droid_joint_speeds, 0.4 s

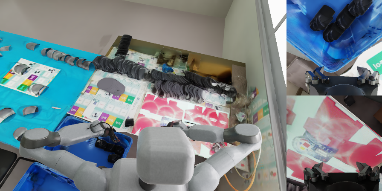R joints 43 33 -103 125 -59 14 -45, 443 -145 128, 47 18 -86, -35 94 0, 89. L joints -55 -25 123 -117 115 -29 -13, 362 222 92, 15 -31 -94, 89 46 -2, 88. Camera -88 24 1332, 56 0 -83, 2 -100 1

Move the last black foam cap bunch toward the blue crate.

[-0.01, -0.28, -0.05, 0.16, 0.15, -0.32, -0.36, 0.00, -0.03, -0.25, -0.08, 0.22, 0.08, 0.12, -0.34, 0.00]
